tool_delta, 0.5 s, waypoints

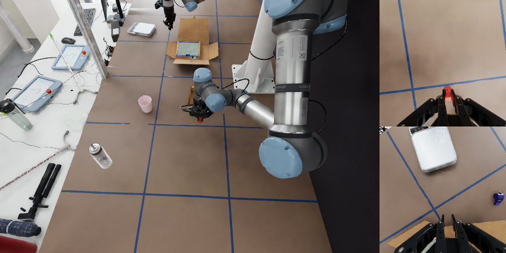R -151 927 1568, 1 100 3, 54 -3 84, 23. L 53 941 706, 0 100 0, -98 0 18, 20. Camera 1020, 0 82 57, 100 1 0

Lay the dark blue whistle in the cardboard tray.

R529702514503499517501 L500500500500500500480
